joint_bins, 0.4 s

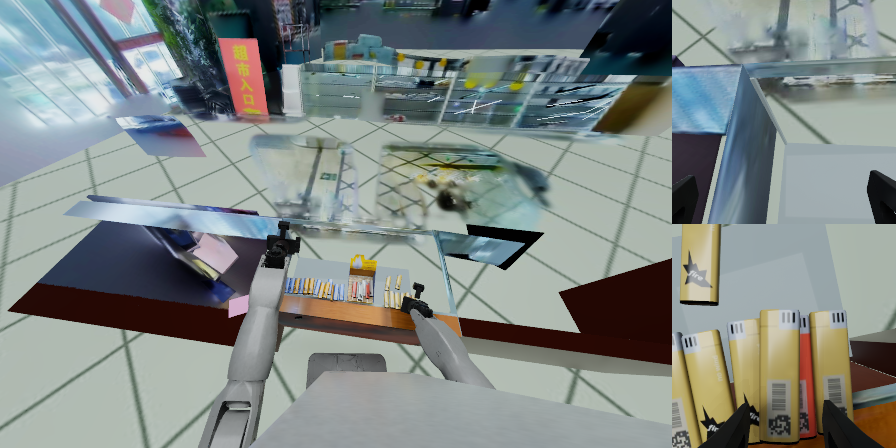R joints 18 -19 14 87 -48 -31 -34, 376 -282 49, 40 -14 -90, -32 -95 1, 38. L joints -6 10 0 -97 0 39 0, 596 293 277, 79 9 -61, -2 -99 -17, 89. Torso joints -30. Base. Camera 160 60 1003, 58 1 -81, 1 -100 -1

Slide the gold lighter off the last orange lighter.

125 129 129 123 129 131 131 112 128 128 128 128 128 128 128 253 128 128 128 128
